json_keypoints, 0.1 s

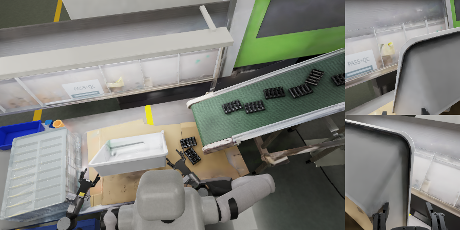R 324 -43 245, 77 58 26, 47 -80 37, 67. L 274 414 231, 94 -34 -2, -33 -92 -20, 67. Camera -98 -19 1334, 54 -4 -84, -9 -100 -1
{"right": {"points": [230.7, -112.8, 214.0, 302.9, -8.6, 229.3, 344.1, -78.1, 261.3]}, "left": {"points": [160.6, 454.6, 233.5, 259.2, 374.5, 222.1, 288.0, 454.2, 239.8]}}

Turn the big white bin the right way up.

{"right": {"points": [212.5, -108.6, 207.1, 281.3, -1.2, 220.3, 326.8, -72.4, 252.5]}, "left": {"points": [152.0, 444.9, 225.8, 246.9, 359.6, 213.1, 280.0, 441.8, 231.3]}}
